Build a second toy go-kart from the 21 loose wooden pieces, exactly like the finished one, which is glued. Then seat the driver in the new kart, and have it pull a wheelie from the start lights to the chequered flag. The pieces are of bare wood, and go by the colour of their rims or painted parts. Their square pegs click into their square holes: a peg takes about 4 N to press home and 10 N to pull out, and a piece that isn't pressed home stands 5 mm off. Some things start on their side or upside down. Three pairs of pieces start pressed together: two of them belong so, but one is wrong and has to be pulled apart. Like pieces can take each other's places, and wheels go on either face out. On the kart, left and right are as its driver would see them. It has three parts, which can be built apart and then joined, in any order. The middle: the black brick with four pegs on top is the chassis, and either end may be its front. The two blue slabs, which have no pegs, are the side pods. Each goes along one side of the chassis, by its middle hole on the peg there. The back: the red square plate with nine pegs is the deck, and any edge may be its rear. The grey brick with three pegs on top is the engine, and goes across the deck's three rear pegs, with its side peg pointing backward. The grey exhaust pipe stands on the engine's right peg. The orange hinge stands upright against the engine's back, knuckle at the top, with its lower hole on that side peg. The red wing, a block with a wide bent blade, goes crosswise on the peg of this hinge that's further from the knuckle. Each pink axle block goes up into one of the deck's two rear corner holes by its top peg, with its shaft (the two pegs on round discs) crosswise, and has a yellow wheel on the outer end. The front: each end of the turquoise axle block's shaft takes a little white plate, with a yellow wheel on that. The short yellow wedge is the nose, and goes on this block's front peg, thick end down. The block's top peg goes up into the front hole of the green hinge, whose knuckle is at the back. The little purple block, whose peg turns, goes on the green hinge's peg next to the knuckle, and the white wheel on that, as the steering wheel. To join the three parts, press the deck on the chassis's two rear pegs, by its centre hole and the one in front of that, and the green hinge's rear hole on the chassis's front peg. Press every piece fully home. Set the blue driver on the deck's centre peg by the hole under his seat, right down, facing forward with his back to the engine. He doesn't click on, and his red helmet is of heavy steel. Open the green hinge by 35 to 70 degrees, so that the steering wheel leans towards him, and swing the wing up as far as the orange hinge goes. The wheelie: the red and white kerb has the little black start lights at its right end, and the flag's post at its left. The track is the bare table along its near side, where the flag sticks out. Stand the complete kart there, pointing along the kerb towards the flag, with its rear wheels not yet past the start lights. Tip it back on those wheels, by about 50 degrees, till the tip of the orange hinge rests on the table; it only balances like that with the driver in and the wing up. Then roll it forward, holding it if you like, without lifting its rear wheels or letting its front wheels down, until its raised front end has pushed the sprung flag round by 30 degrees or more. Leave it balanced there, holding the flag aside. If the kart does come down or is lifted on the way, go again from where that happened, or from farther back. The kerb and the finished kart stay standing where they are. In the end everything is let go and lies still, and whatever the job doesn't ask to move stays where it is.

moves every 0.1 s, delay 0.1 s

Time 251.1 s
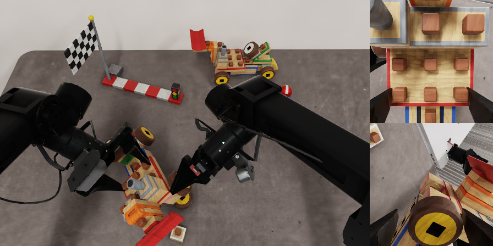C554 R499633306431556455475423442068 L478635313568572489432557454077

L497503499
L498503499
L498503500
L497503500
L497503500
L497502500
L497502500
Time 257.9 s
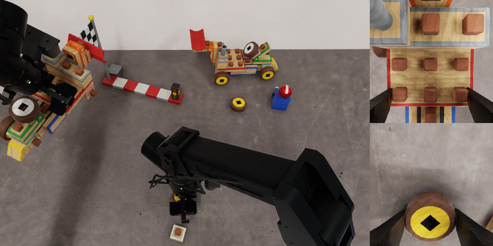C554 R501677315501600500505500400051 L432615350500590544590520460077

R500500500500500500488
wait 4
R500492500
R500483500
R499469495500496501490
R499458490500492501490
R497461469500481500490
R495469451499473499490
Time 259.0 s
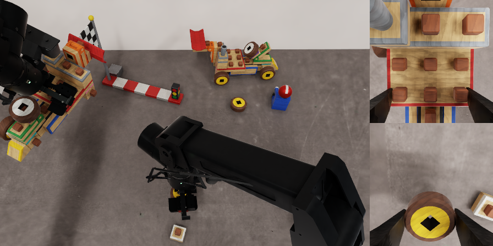C554 R500665313500600500511501401051 L432615350500590544590520460077

R495495447499470499490
R496516454500471499490
R497523477500482500490
R496519495501492501490
R497509504502498502490
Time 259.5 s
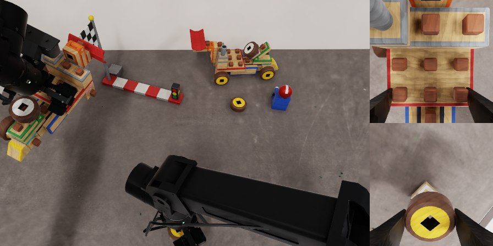C554 R500665293502600499547498412051 L432615350500590544590520460077

R499504502
hold
hold
R500499502
R500499502
hold
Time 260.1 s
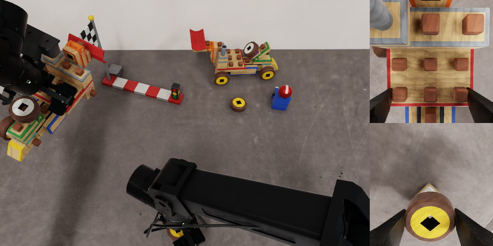C554 R499668294501600500548499412051 L432615350500590544590520460077

hold
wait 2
R500502500
R499505500
R499505500
R499505500500501499490
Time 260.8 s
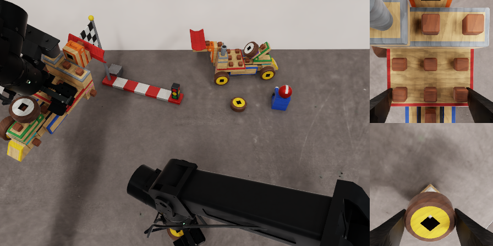C554 R499669294500600500548500412051 L432615350500590544590520460077

R500503500
R500502499
hold
hold
R499501499
R499502498
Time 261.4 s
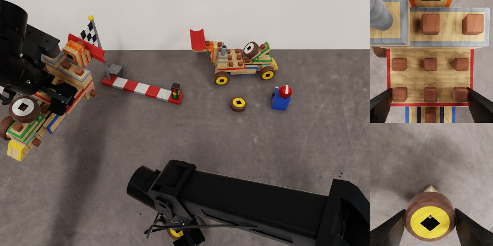C554 R499669294501600500548500412051 L432615350500590544590520460077

R499504498
R499505499
R500504500
R500502500
hold
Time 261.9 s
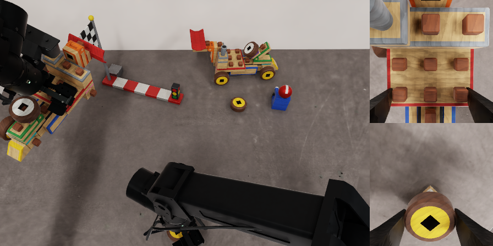C554 R499671294501600500548500412051 L432615350500590544590520460077

hold
R500504500
R500507499
R500506500
R500506500
R501508499499500499490
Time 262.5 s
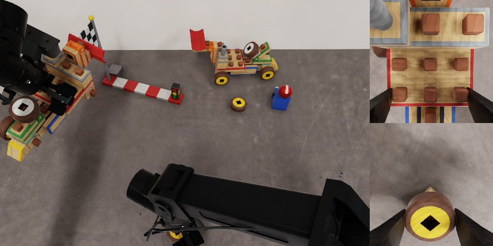C554 R499672294501600501548500412051 L432615350500590544590520460077

R501507499
R501505499
R500504499
R501504499
R501503499
R501503499
R501503499
R501503499
R501503499
R501503499
R501503499
R501503499
R501503499
R501504499
R501504499
R501505499
R502505498
R501505499
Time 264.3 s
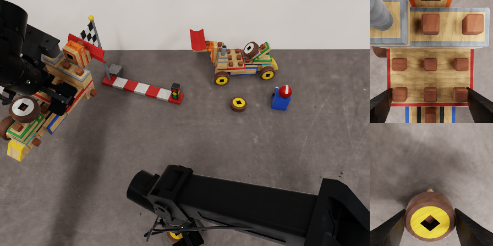C554 R499673294501600500548500412051 L432615350500590544590520460077

R501505499
R501505499
R501505499
R501505499
R501505499
R501505499
R501505498
R501505499
R501505499
R501505499
R501505499
R501505499
R501503499 L512500497499504500490
R500500500500500500490 L523500493499508500490
R500492500 L536500489499512499490
R500485500 L542500486499512499490
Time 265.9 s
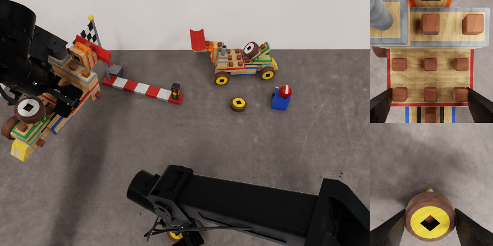C554 R499673294501600500548500412051 L437615349502590544587520455077

R499471500505496504490 L545500486499511499490
R497460501511492509490 L544501486499510499490
R491457504521484514490 L542501486499509499490
R487462507529479517490 L541501486500509500490
R481465510534478517490 L541500486500510500490
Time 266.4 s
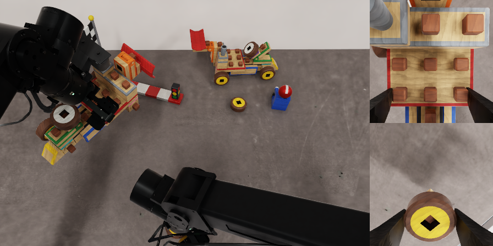C554 R498660293488598516557520420051 L458615343511590542577519439077

R478465513536479517490 L541500487500510500490
R476466514538480515490 L535501490500509499490
R475465514540481514490 L528501492500509500490
R473464515542483513490 L515500497501505500490
R473463516544485513490 L507500499
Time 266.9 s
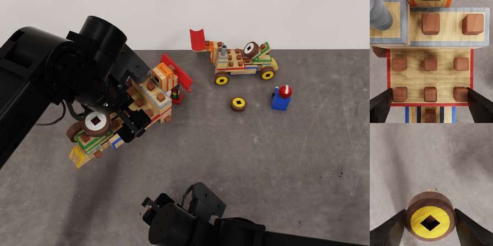C554 R490649297455571554567567467051 L474615339518590540567519428077

R472461517545488512490
R472459516546490511490
R472458517546493510490
R473457517547495510490
R473458522545498510490
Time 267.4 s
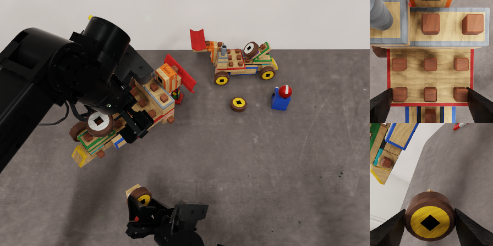C554 R477641304436519575557577529051 L475615339518590540566519427077

R474459525544500510490
R479465520529500507490
R487472513514499505490
R493481506506499503490
R497491501503499501490
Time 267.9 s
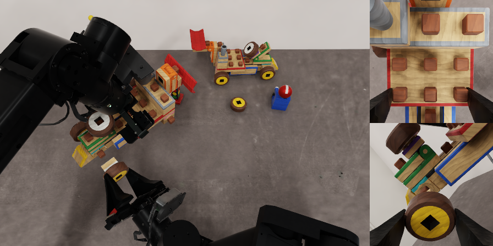C554 R467631313437480575550563559051 L475615339518590540566519427077

R498493499
R498492499
R499492498
R499492498502498501490
R499492499
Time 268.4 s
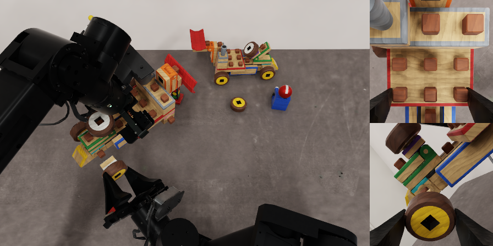C554 R467631314436480575551562560051 L475615339518590540566520427077

R500495499
R500498500
hold
hold
hold
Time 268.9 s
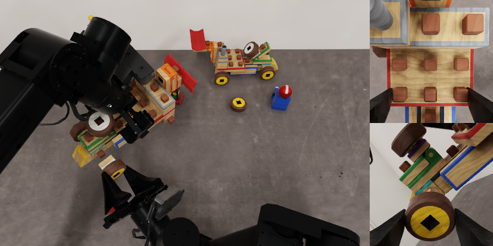C554 R467629313436479574549562561051 L475615339518590540566520427077

R499498503500500501490
R497498505501501502490
R496499505
R497502504
R498501504
R498503503
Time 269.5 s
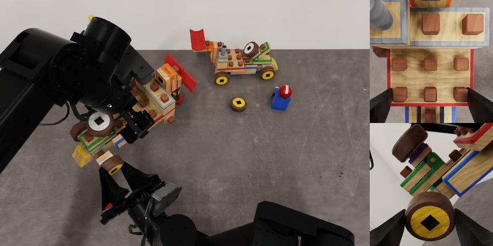C554 R465627315437476574548563561051 L475615339518590540566520427077

R498504501
R499504500
R499504500
R499504500
R499503500
R499503500
R500502500
